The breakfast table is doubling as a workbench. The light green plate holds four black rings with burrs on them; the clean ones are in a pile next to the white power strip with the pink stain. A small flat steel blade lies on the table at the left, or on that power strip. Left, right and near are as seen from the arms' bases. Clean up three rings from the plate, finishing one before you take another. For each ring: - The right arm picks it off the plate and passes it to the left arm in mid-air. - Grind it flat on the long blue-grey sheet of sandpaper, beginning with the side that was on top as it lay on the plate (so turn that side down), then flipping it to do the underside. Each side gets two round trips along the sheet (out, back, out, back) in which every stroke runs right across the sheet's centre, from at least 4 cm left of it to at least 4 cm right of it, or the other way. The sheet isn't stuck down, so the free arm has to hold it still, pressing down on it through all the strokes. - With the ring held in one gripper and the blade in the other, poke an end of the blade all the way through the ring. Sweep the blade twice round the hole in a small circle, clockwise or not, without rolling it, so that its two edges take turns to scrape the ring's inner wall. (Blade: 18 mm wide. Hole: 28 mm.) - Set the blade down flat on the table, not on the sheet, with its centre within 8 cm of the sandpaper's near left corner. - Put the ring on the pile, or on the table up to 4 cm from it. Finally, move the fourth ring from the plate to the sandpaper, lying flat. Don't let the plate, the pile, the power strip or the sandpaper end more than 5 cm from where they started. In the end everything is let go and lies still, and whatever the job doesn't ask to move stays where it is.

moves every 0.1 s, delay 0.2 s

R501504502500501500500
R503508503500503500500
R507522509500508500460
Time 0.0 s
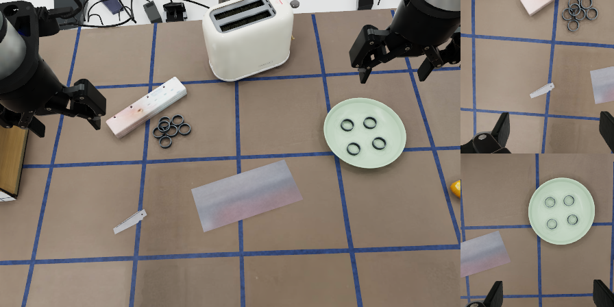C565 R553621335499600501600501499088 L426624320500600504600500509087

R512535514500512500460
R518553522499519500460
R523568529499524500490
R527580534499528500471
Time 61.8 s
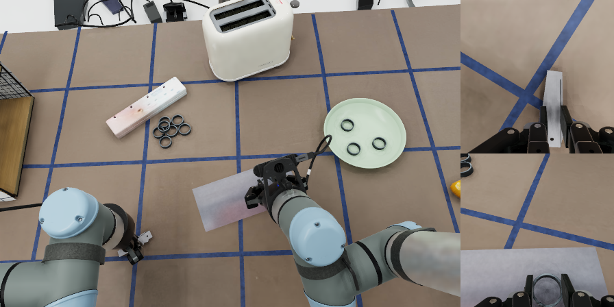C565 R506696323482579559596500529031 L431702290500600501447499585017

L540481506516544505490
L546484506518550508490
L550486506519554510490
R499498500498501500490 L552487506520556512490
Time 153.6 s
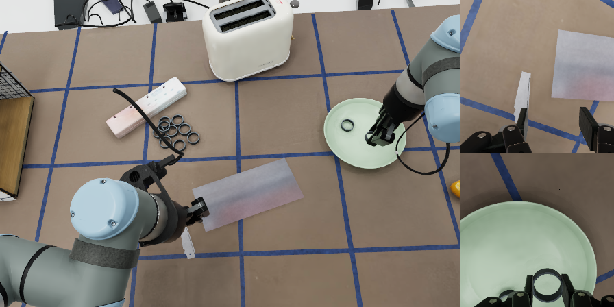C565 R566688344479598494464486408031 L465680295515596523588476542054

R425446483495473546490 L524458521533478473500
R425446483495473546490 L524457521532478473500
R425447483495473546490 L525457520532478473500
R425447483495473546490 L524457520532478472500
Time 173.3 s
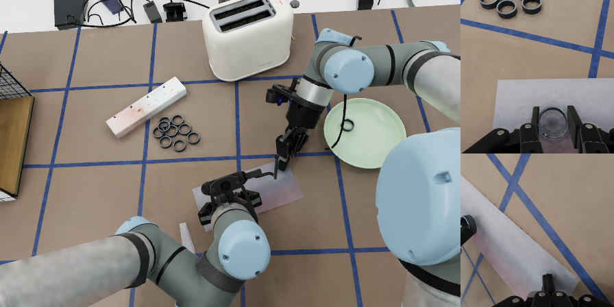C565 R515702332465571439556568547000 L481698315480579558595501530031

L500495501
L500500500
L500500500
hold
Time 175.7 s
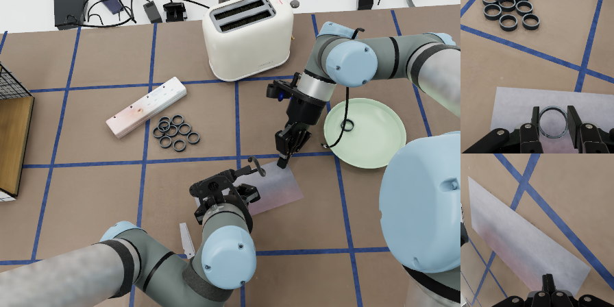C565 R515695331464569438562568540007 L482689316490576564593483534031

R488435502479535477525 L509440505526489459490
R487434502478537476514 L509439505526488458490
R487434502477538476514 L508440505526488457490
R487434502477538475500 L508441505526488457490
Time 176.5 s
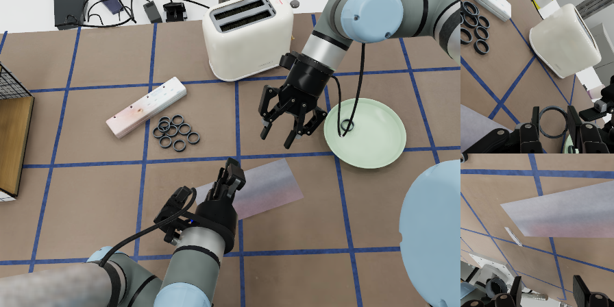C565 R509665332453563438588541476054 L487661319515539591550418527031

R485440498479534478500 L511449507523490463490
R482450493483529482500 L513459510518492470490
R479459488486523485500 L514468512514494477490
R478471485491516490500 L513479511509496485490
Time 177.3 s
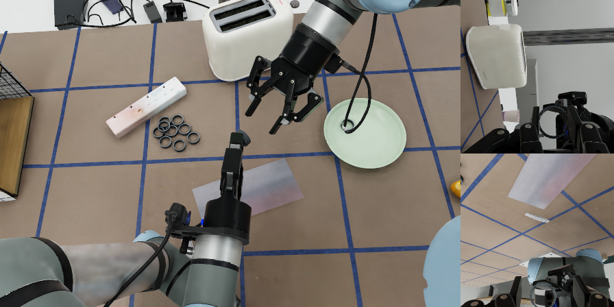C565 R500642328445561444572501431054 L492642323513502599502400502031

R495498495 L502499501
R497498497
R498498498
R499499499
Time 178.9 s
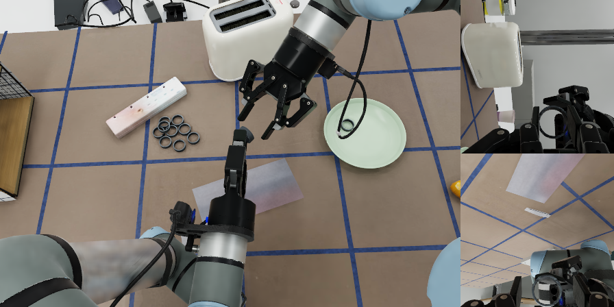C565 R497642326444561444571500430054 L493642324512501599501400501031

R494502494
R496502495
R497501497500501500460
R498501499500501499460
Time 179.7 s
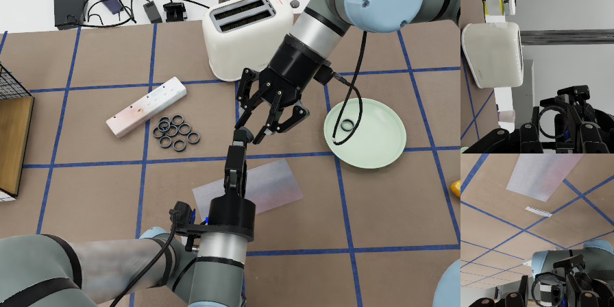C565 R495642324444562445570500429036 L493642324512501599501400501031

R500500500500500500469
R500500500500500500469
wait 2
L500499500500500500523
L500499500500500500523
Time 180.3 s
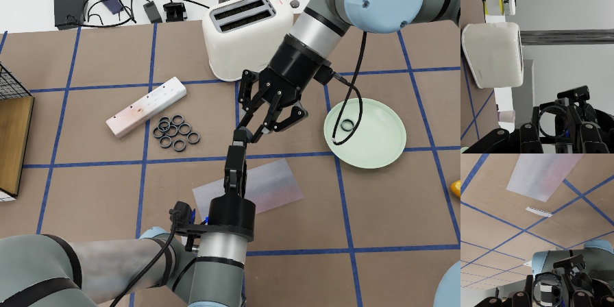C565 R495642324444562445570500428031 L493642324512501599501400501031

L500499500500500500523
R501500500 L500499500500500500523
R503502502 L497501497500501500516
R505503504501499500490 L494502495
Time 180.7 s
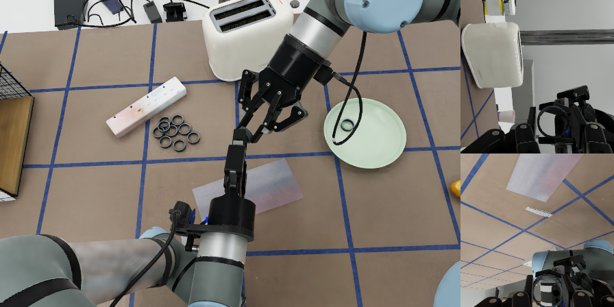C565 R495642324444562445570500429031 L493641324512501599501400501051

R508509506507496498490 L489507491498503503500
R511515507512493497490 L485511489497505505500
R512525507521489495490 L481521489494509509500
R512533504528485493490 L479530490492512512500
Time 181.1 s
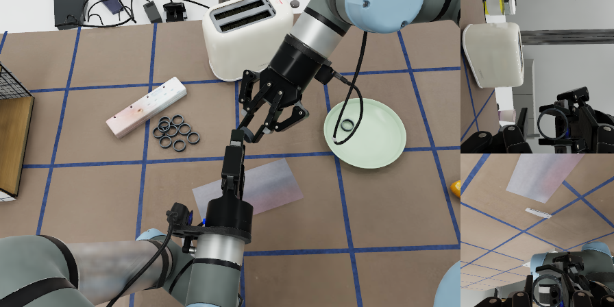C565 R496643324445563446571501429031 L492642323513501599501400501054

R511539501535481492490 L478539492489516516500
R510544500539479491490 L478546494488518519500
R509547499542477490490 L479550495487520521460
R509549499543476489490 L479553496486521522460
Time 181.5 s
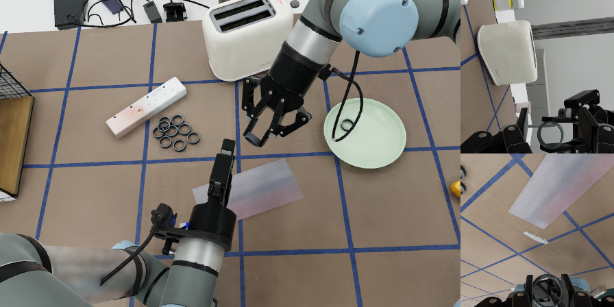C565 R499651325454577455579511439031 L487648321522509597511401507054

R509549498544476489490 L479554496485522522460
R509549498544476489490 L479554497485522522490
R509548498545476489490 L479554497485523521461
R509548498545476489490 L479554497485523521474
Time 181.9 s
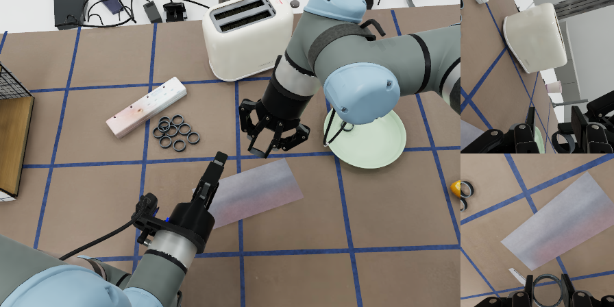C565 R501663325469592477590522462031 L482661320535525590531406514032

R508547498545476489490 L478554496485523521486
R508547497545476489490 L478554496485523522486
R508546497545476489490 L478554496485522522500
R508545496544476490490 L478554496485522522500
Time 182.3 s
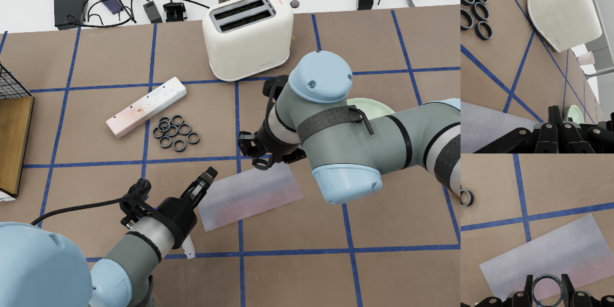C565 R503675325479597508597522490031 L477674320545543578551416517000

R508546496541478490490 L480554497487521520500
R508547495538480491490 L481554497488519518500
R506544495530484492490 L485550498490516514500
R505542495524488494490 L488547498492512511500
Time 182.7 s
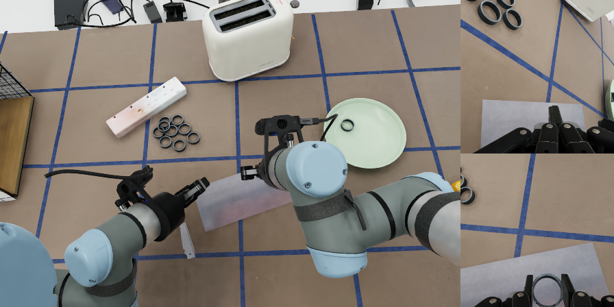C565 R505687325482590540598512517031 L472687319548561563569429516000

R504535496516492496490 L492540499494508508500
R503529497510495498490 L495533499497505505500
R502521498505497499490 L497523499498503503500
R501515499 L498516500
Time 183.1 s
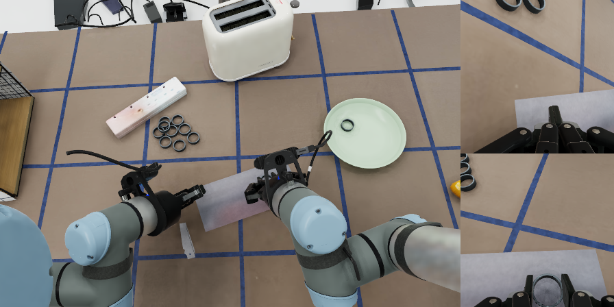C565 R506696324481581556596502529031 L469698319548570554577438512000

R501509500 L499509500
R501506500 L499505500
R501503500 L500503500
R501502500 L500502500
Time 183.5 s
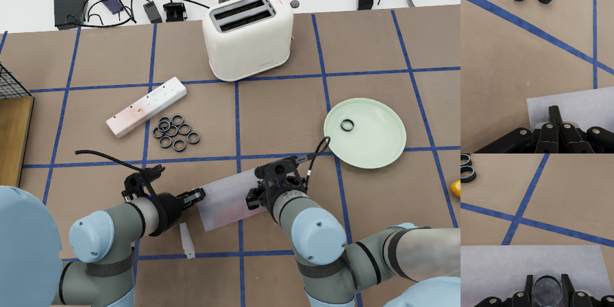C565 R506700323481579558595500531031 L468702319547571552579439512000

hold
hold
hold
hold
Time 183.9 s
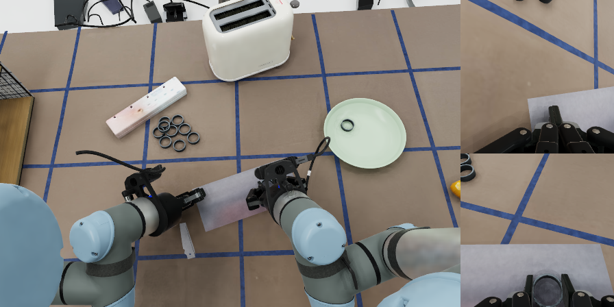C565 R506701323481579558595500531031 L468703319547571552579439511000

hold
hold
R499500500 L499502500
R499500500 L499502500
L500502500
L499502500
L499502500
L499502499
L499502499
L499502499
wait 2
R501501500 L499502499
L499502499
L499502499
L499502499
L499502499
L499502499
L499502499
L499502499
L499502499
L499502499
R499501500 L499502499
L499502499
L499502499
L499502499
L499502499
L499502499
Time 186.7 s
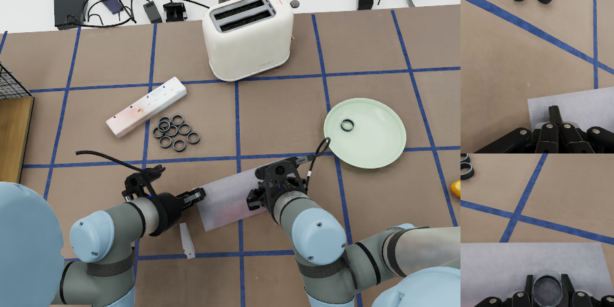C565 R506702323481579558595500531031 L468703319547571552579439511000

L499502499
L499502499
L499502499
L499502499
R501501500 L499502499
L499502499
L499502499
L499502499
L499502499
L499502499
L499502499
L499502499
L499502499
L499502499
L499502499
R500501500 L499502499
L499502499
L499502499
L499502499
L499502499
L499502499
L499502499
L499502499
L499502499
R498501499 L499502499
R497500499 L499502499
R493500498 L499502499
R489500496 L500502499
R484500495 L500502499
R480500493 L500502499
R477500492 L499502499
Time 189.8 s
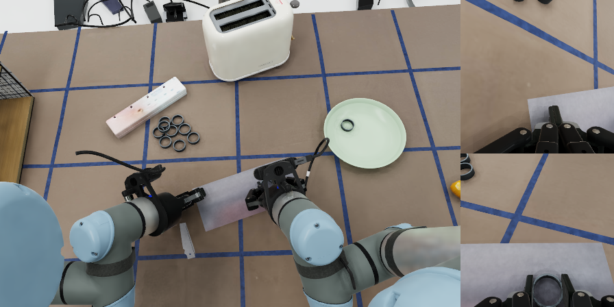C565 R505702323481579559595500531031 L468703319547571552579439511000

R476500492 L499502499
R475500491 L499502499
R474500491 L499502499
R475500492 L499502499
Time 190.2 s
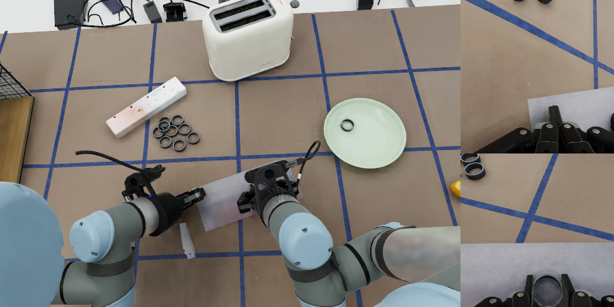C565 R501702322481579559595500531031 L468703319547571552579439511000

R475500492 L500502499
R475500492 L500502499
R474500492 L500502499
R474500492 L499502499
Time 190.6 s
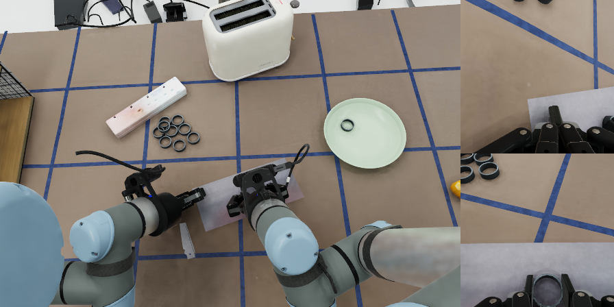C565 R494702320481579559595500531031 L468703319547571552579439511000

R474500491 L499502499
R474500491 L499502499
R475500491 L500502499
R477500492 L500502499
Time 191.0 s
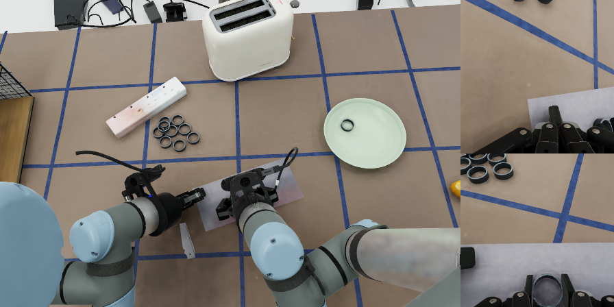C565 R489702318481579559595500531031 L468703319547571552579439511000

R479500493 L500502499
R483499494 L499502499
R486499495 L499502499
R491499497 L499502499
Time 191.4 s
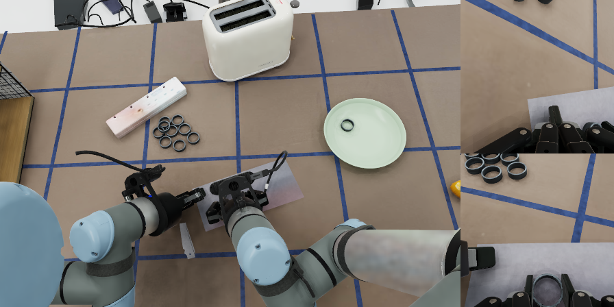C565 R484702316481579559595500531031 L468703319547571552579439511000

R496499499 L500502499
R502499501 L500502499
R506499503 L500502499
R512500505 L499502499
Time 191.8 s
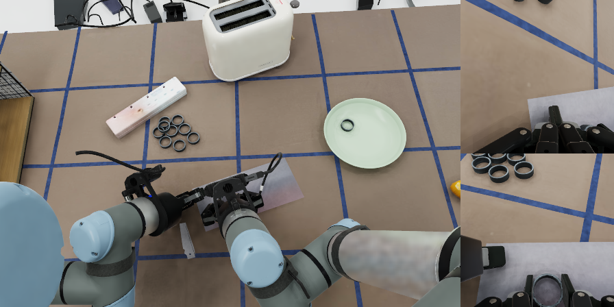C565 R482702316481579558595500531031 L468703319547571552579439511000

R518500506 L499502499
R521499507 L499502499
R523499507 L500502499
R524499508 L500502499
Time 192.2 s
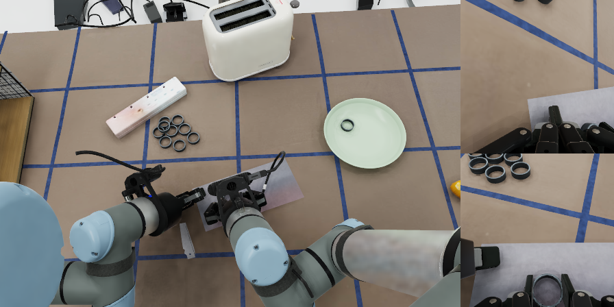C565 R484702316480579558595500531031 L468703319547571552579439511000

R524499508 L500502499
R524499508 L499502499
R524499508 L499502499
R524499508 L499502499
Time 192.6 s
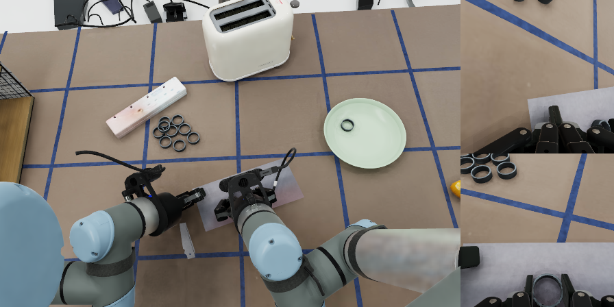C565 R490702318481579558595500531031 L468703319547571552579439511000

R524499508 L500502499
R524499508 L500502499
R524498508 L500502499
R524498508 L499502499
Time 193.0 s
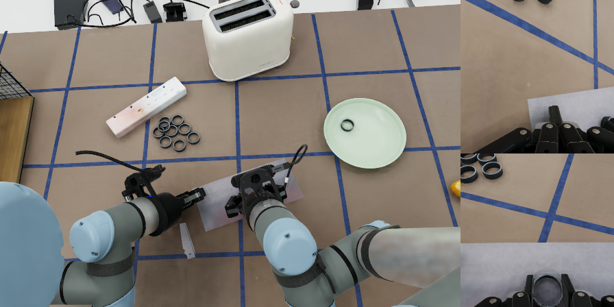C565 R495702320481579558595500531031 L468703319547571552579439511000

R524498508 L499502499
R522498508 L499502499
R520498507 L500502499
R516498506 L500502499
